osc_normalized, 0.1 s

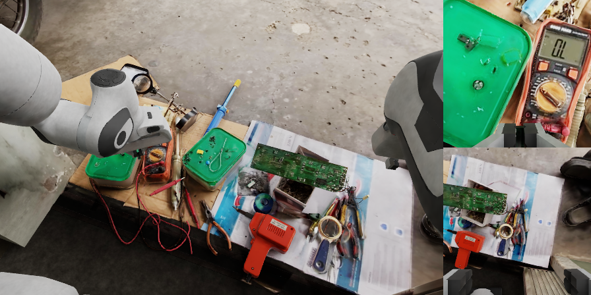R 323 -399 370, -1 3 -100, -3 -100 -3, 78. L 430 201 111, -1 1 -100, 44 -90 -1, 6. Camera 6 -100 840, 54 8 -83, 15 -99 0

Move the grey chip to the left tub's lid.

[0.000, 0.000, 0.000, 0.000, 0.000, 0.000, -1.00, -0.014, 0.047, 0.000, 0.000, -0.001, 0.113, 0.92]
